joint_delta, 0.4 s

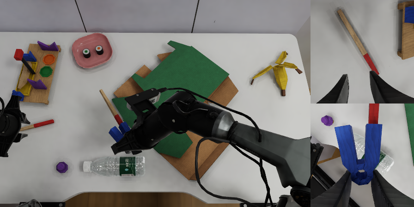R joints 56 97 -71 21 50 14, 171 51 176, -8 44 -89, 48 -76 -43, 26. L joints 24 86 -38 -13 37 -47, 248 376 76, 21 -7 -98, 96 -15 22, 30. Camera -5 2 856, 39 -1 -92, 0 -100 1

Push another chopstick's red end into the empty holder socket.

R500500500500500500474 L561600389449612427501
